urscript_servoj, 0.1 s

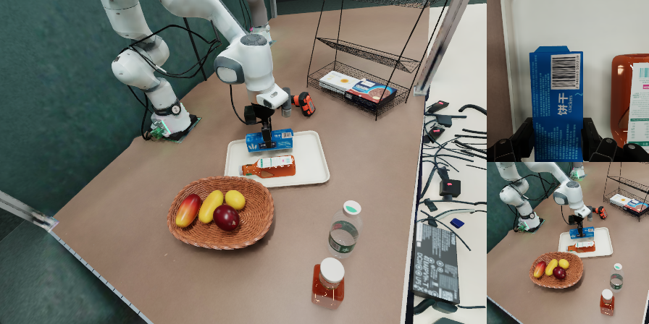R joints 1 14 -2 -134 0 149 -25, 513 -11 73, -1 0 -100, 43 -90 0, 48. Camera 824 -542 635, -46 51 -73, 86 46 -21
servoj([0.0227, 0.2447, -0.0384, -2.3471, 0.0041, 2.6050, -0.4426])
rq_move(73)

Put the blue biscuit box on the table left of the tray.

servoj([0.0400, 0.1449, -0.0064, -2.4179, -0.0133, 2.5763, -0.4488])
rq_move(224)
